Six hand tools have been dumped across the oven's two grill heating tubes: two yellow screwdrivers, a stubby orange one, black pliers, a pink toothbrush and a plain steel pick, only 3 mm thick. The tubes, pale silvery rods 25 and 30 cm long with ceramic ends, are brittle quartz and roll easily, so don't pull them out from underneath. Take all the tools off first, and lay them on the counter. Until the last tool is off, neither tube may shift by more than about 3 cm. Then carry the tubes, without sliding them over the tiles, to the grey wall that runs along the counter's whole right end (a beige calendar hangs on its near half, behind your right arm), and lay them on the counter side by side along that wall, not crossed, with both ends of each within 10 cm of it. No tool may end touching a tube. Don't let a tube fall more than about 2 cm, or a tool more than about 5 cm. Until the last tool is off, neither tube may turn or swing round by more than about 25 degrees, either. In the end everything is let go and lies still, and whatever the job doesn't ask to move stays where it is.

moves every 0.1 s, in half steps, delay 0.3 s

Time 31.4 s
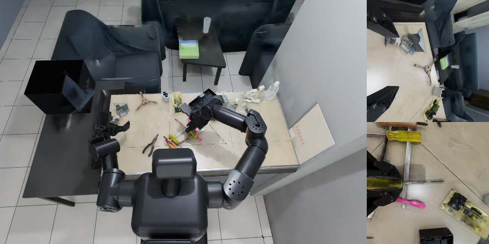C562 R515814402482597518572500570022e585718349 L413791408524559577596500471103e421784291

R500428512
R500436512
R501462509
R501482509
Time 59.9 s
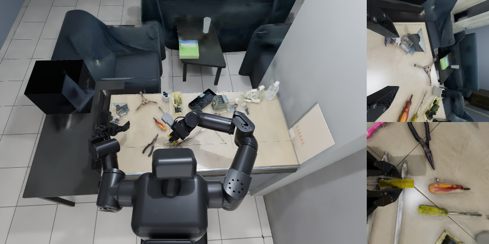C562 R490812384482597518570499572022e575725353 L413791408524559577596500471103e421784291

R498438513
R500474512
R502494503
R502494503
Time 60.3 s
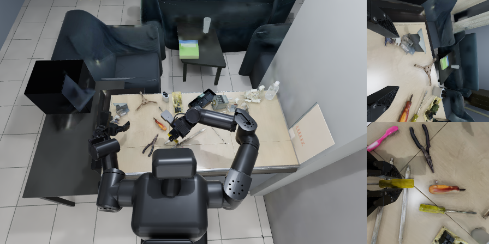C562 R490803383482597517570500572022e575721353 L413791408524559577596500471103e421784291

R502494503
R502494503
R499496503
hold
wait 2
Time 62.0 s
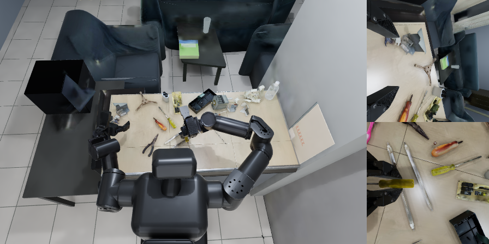C562 R511800385493597522596501527022e593723344 L413791408524559577596500471103e421784291

R556504496496540500490e532488473
R556504496497540499490e531484474
R558502499499540498490
R557504497497540499490
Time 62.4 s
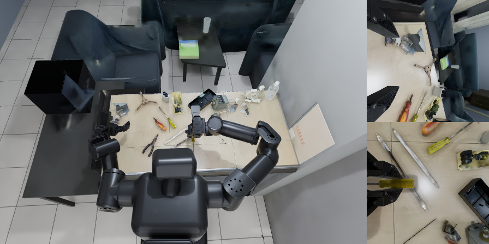C562 R522801385499598521600501499022e600724338 L413791408524559577596500471103e421784291

R558506495496540500490
R556510496496540500490
R554514497497540499490e517488482
R542530495497530499490e510490489
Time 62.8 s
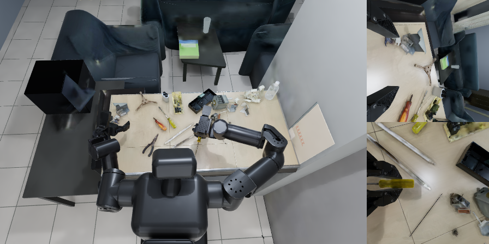C562 R534801385505598519595500470022e605722333 L413791408524559577596500471103e421784291

R531536500500520500490
R522534498500516500490
R514534496497508499490
R505530497
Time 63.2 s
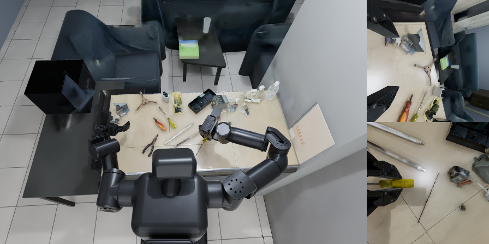C562 R543805385509598515586500448022e608721330 L413791408524559577596500471103e421784291

R501526497
R499522498e495492508
R499520498e496488509
R501512502
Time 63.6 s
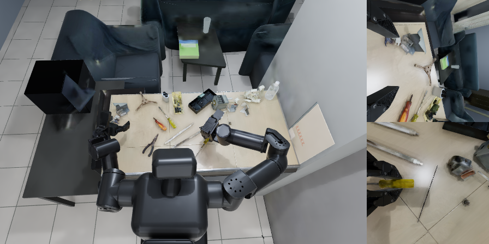C562 R546810385510598514583499444022e608723329 L413791408524559577596500471103e421784291

R501512502
R500514500
R500512500
R501510497500500500514
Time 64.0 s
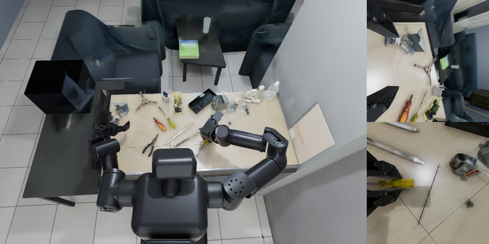C562 R545813385510599514583499444022e607722331 L413791408524559577596500471103e421784291

R500508500500500500513
R501506497500500500512e499490506
R501506497500500500505e499490506
hold
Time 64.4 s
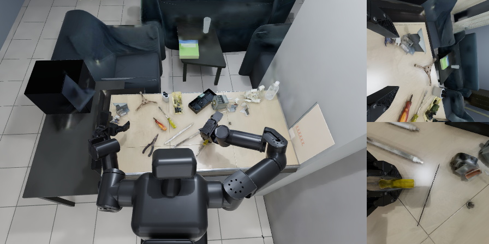C562 R546814385510598514583499444026e607722331 L413791408524559577596500471103e421784291

hold
hold
hold
hold
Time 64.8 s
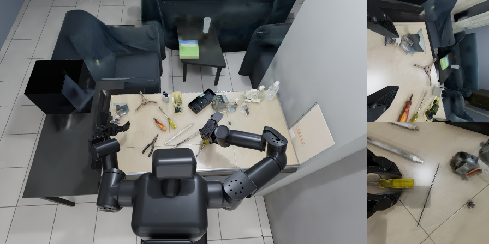C562 R546815385510598514583499444034e607721331 L413791408524559577596500471103e421784291

hold
hold
hold
hold
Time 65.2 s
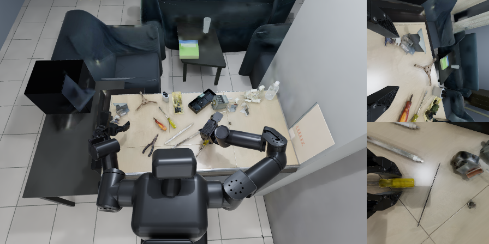C562 R546815385510598514583499444034e607721331 L413791408524559577596500471103e421784291

R500476500
R500452500
R492438505499508503494
R482438504497514507494
R459458507495518508495
R443476507494518509500
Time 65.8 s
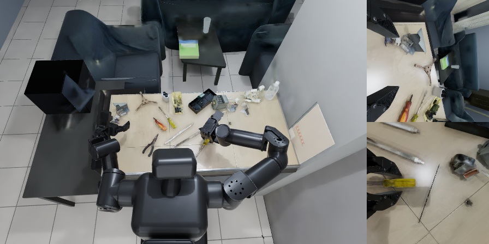C562 R545808384510599512581499442033e607719332 L413791408524559577596500471103e421784291

R433494506493516507500
R437502504493518507500
R434504501491518508500
R440504502491518508500
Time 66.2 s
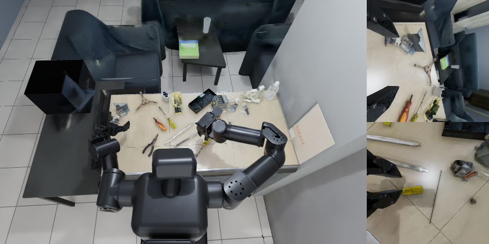C562 R537802385506600508574501433029e603718336 L413791408524559577596500471103e421784291

R461502501496510505500
R469502500496508505500
R469504500495510503500
R468502501495510503500e476528510
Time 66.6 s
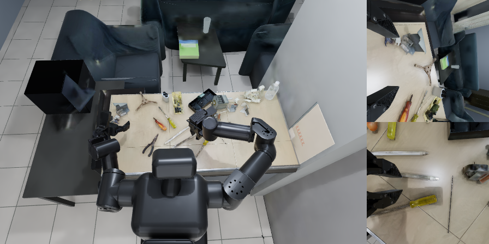C562 R524803386501600502565501424029e594722343 L413791408524559577596500471103e421784291

R474502500497508502500e482530504
R480504498498506504500
R485504498498504504500
R488502500
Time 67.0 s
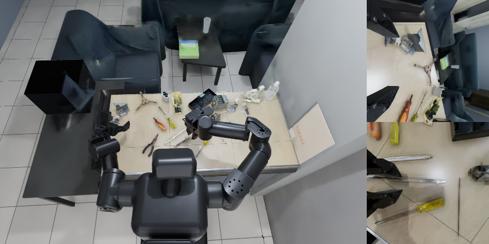C562 R518803386499600499560500420029e590725345 L413791408524559577596500471103e421784291

R488502500497504502500
R487502498
R488502500498504501500
R490502499
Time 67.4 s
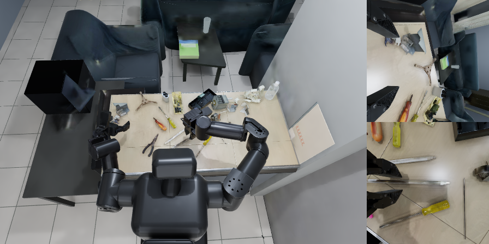C562 R516803386497600498558500419029e588727346 L413791408524559577596500471103e421784291

R496502500e496516498
Re500514496
R500504496
hold
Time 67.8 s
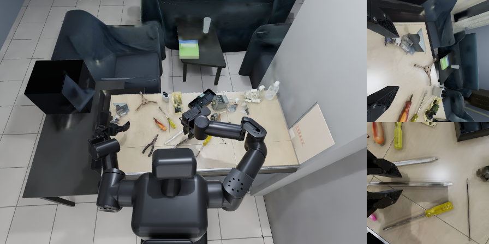C562 R514803387497600498557500418029e587728346 L413791408524559577596500471103e421784291

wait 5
R494506494507500489500
R488512489515500479500
R483520484517498475500
R493526493516498473500
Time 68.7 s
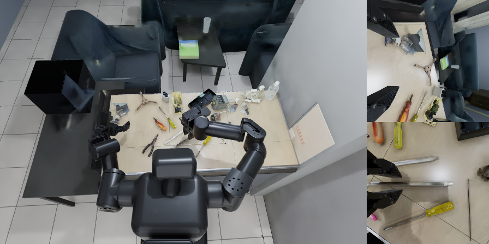C562 R514804386500600500555500417029e584729347 L413791408524559577596500471103e421784291

R498536497512498481500e447474528
R500542500507498489500e462480519
R505532508505498492500
R502530503
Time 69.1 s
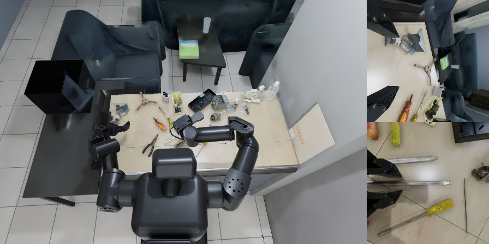C562 R512808384514599509556500417029e576728351 L413791408524559577596500471103e421784291

R501518502500500500493
R500510500500500500493
R501504502500500500486
R501502502500500500487
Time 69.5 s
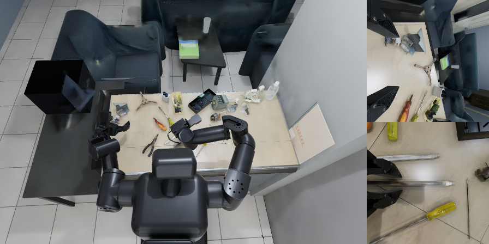C562 R512815385518598512557499418028e571727353 L413791408524559577596500471103e421784291

R501502502500500500488
R501502502500502500490
R500502500500502500492
R500502500500500500495e498492504
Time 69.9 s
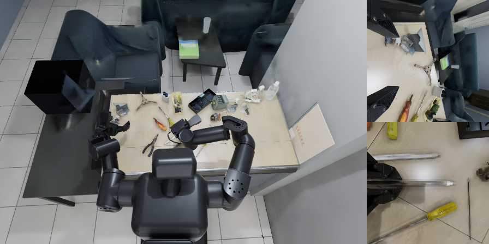C562 R512815384518598511557499418013e571728353 L413791408524559577596500471103e421784291

R499500498500500500495e498492504
R500488500
R501476497
R499442503
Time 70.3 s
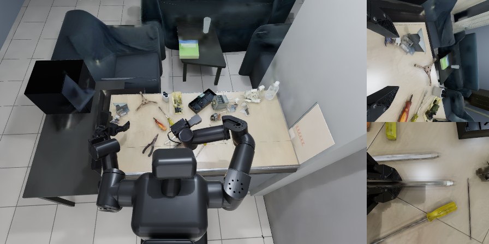C562 R512815385517598511556500417011e571727353 L413791408524559577596500471103e421784291

R500418504
R497440511
R498476508
R501494502
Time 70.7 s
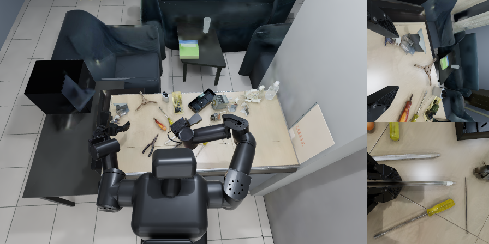C562 R512809383518598510557498418011e572724354 L413791408524559577596500471103e421784291

R501496502
R501496502
hold
hold
hold
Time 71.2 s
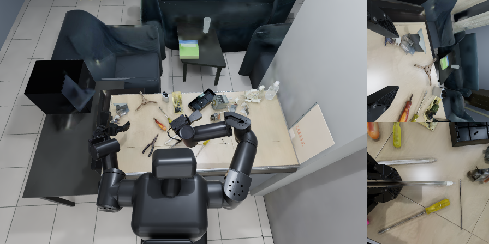C562 R512804384518598511557499418011e573720354 L413791408524559577596500471103e421784291

hold
R528498496
R556498491
R570498492500498500490
R570498492
R571496493501490497490
R571496493500484496490
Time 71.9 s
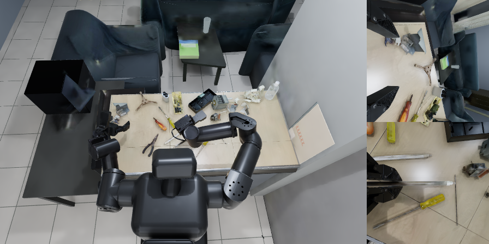C562 R519803383518598511557499418011e579719352 L413791408524559577596500471103e421784291

R573496492498482497490
R573496492499482498490
R573496492501482497490e561468450
R573496492500482496490e555468449
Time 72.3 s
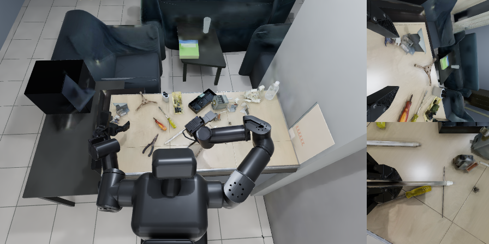C562 R533803382518598512563498423011e593715345 L413791408524559577596500471103e421784291

R573494492500482496490
R572496495500484496490
R574498494498484497490
R573496497499484498490
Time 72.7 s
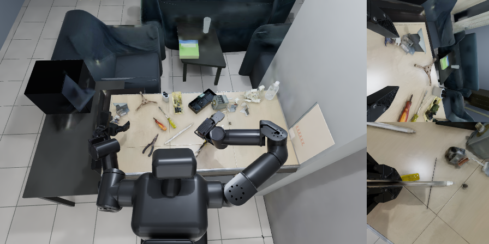C562 R547802380518597514574496432011e605710334 L413791408524559577596500471103e421784291

R577496502501484497490
R575496503500484496490
R575498503498484497490
R574496506499484498490
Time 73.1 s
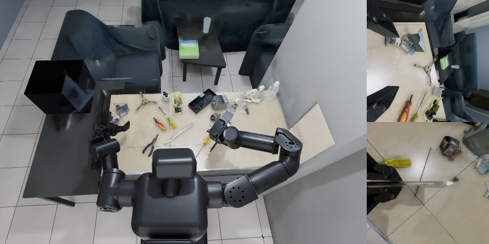C562 R561802378518597515582493443011e615708321 L413791408524559577596500471103e421784291

R576496509500484496490
R575496510500484496490
R573498511500484496490
R576498512500484496490
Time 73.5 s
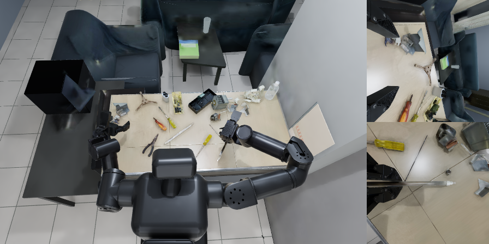C562 R578801379519597517589490456011e620708310 L413791408524559577596500471103e421784291

R575498515499484498490
R574498517499486498490
R574496520500486496490
R572496521500484496490
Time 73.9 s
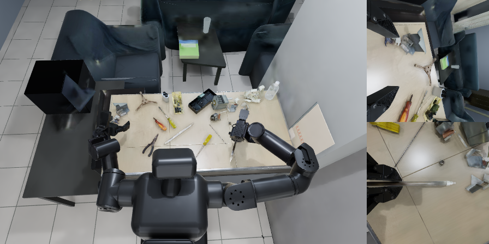C562 R590801380519597518594488467011e622708304 L413791408524559577596500471103e421784291

R573496523500482496490
R571496524500484496490
R568496526498484497490
R568496526498482497490
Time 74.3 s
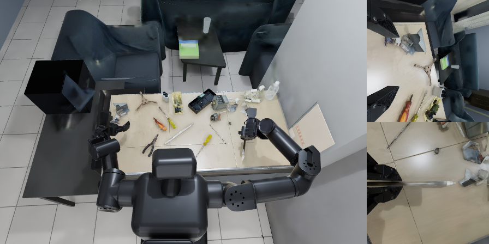C562 R604801384518596519597486479011e623708303 L413791408524559577596500471103e421784291

R569496523500484496490
R560496521500486496490
R540496515499490498490
R532496513499492498490
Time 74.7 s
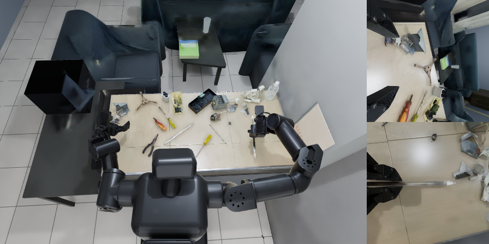C562 R620801389518596521598483493011e622706306 L413791408524559577596500471103e421784291

R532498510499492498490
R530498510499492498490
R523498507499494498490
R518500506499496498490
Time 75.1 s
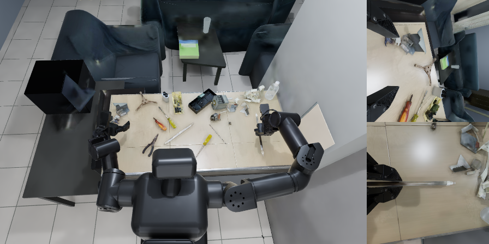C562 R627801391517596522598482500011e621705308 L413791408524559577596500471103e421784291

R515500505
R514500503499496498490
R514500503
R513500502499498498490
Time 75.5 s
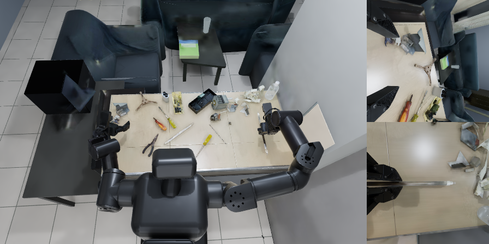C562 R631800393517596522598482503011e621705309 L413791408524559577596500471103e421784291

R511500503499496498490
R508500502
R506500501
hold
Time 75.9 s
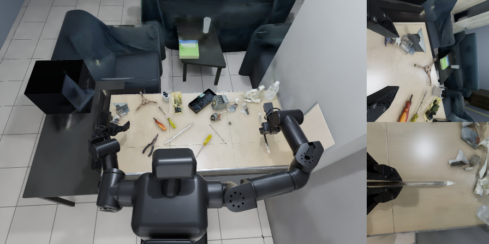C562 R634801394517596523598481506011e620705309 L413791408524559577596500471103e421784291

hold
hold
R527502502
R553504502
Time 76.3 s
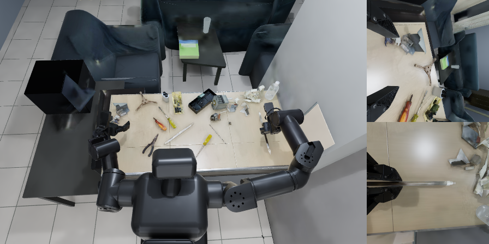C562 R634801394517596523598481507011e620704310 L413791408524559577596500471103e421784291

R567506501
R567508501
R567510501
R568510500
R568510500
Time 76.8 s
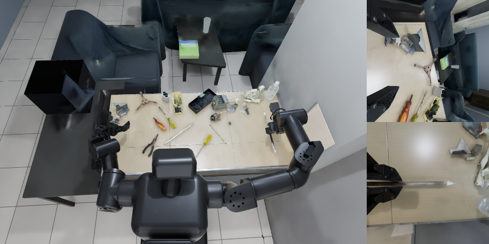C562 R644801395517596523598481507011e620704311 L413791408524559577596500471103e421784291

R569510497
R569514497
R568514495
R543512494
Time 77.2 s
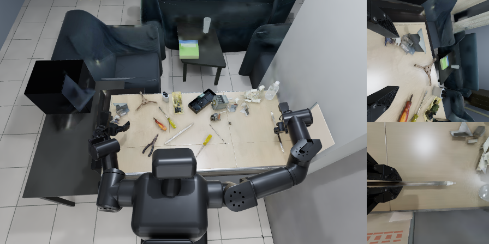C562 R659802396516596523598481507011e618705315 L413791408524559577596500471103e421784291

R532522494
R525530499
R525534494
R519524493
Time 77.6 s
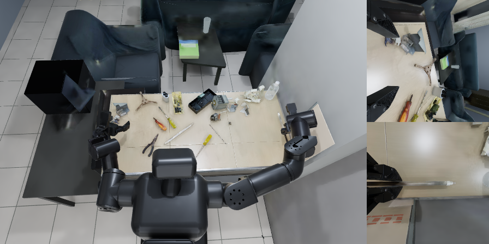C562 R668804396517596523598481507011e616707319 L413791408524559577596500471103e421784291

R508522495
R502522496
R500522496
R502518499
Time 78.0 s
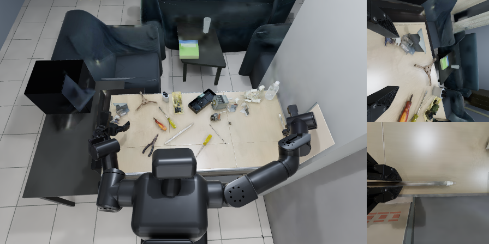C562 R672809396517596523598481507011e614711323 L413791408524559577596500471103e421784291

R500516500
R499514498
R500514500
R500512500
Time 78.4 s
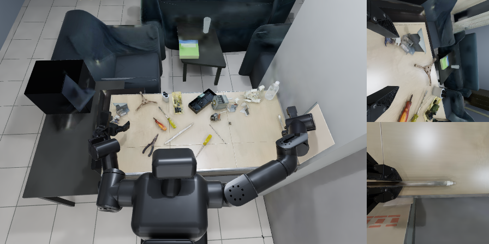C562 R673812396517596523598481507011e613713324 L413791408524559577596500471103e421784291

R497508499500500500514
R500506500
R500504500500500500507
R501504497
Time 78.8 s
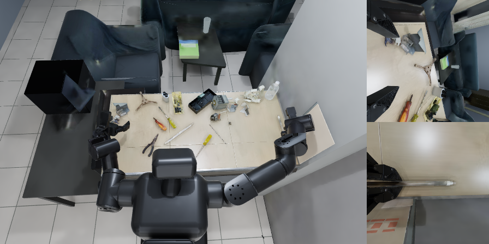C562 R672814396517596523598481507012e613714325 L413791408524559577596500471103e421784291

hold
hold
hold
hold
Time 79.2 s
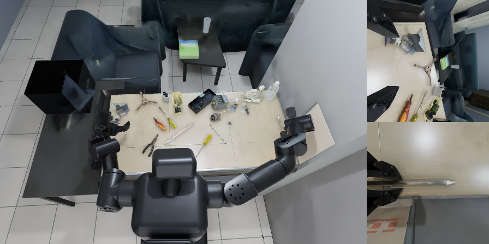C562 R673814396518596523598481507020e613713324 L413791408524559577596500471103e421784291

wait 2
R496476500
R491452501
R483434503
R472434504
R451452505
R439472505503504501500
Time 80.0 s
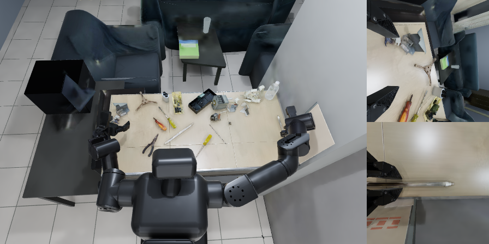C562 R670808395518596521598481507020e615710321 L413791408524559577596500471103e421784291

R428488505502508503508
R428492505502510503508
R431494503500512504506
R433496502500512504500
